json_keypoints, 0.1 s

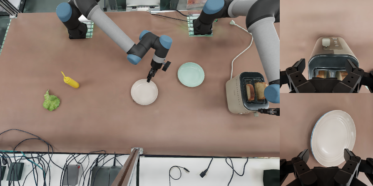R 473 83 100, 48 -29 -83, 71 -43 56, 75. L 732 726 227, -20 2 -98, -6 -100 0, 85. Camera 824 43 1046, -25 -4 -97, 1 100 -4
{"right": {"points": [415.6, 118.0, 199.0, 439.1, 103.0, 73.0, 506.6, 62.5, 126.2]}, "left": {"points": [756.5, 724.2, 344.3, 729.2, 673.7, 226.6, 735.1, 778.3, 227.0]}}

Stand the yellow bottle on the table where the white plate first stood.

{"right": {"points": [416.2, 118.4, 203.9, 440.4, 104.2, 77.9, 507.8, 63.3, 131.5]}, "left": {"points": [756.6, 724.0, 344.2, 729.2, 673.5, 226.5, 735.2, 778.3, 226.9]}}
